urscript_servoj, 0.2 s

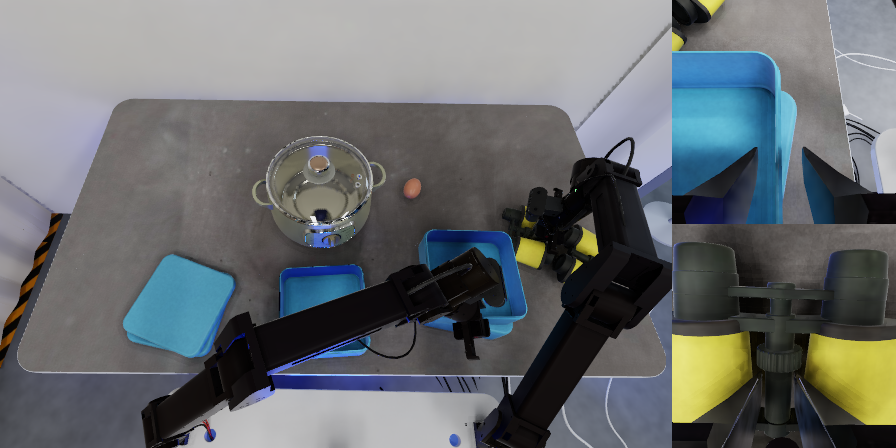R joints -23 137 121 -74 -4 -93, 433 -479 35, 2 7 -100, 94 -35 -1, 21. L joints -65 133 123 -39 16 18, 205 -267 146, -1 -70 -72, -100 0 1, 28. Camera 50 11 795, 46 0 -89, 3 -100 2
servoj([-0.3980, 2.3875, 2.1145, -1.2881, -0.0730, -1.6214]) # right
rq_move(196) # right
servoj([-1.1311, 2.3135, 2.1518, -0.6752, 0.2823, 0.3106]) # left
rq_move(175) # left

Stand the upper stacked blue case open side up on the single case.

servoj([-0.3980, 2.3878, 2.1150, -1.2888, -0.0730, -1.6205]) # right
rq_move(163) # right
servoj([-1.1332, 2.3168, 2.0743, -0.5860, 0.2693, 0.3012]) # left
rq_move(169) # left
